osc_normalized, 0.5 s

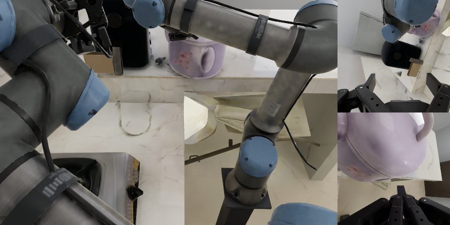R 201 -675 247, -61 -43 -66, -74 1 67, 0. L 470 -344 490, -7 -91 -42, -30 42 -86, 88. Camera 279 197 761, 1 -69 -73, -100 -2 0

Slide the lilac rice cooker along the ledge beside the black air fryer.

[-0.121, -0.040, -0.730, -0.162, 0.225, 0.217, 0.99, 0.000, 0.000, 0.000, 0.000, 0.000, 0.000, -0.99]
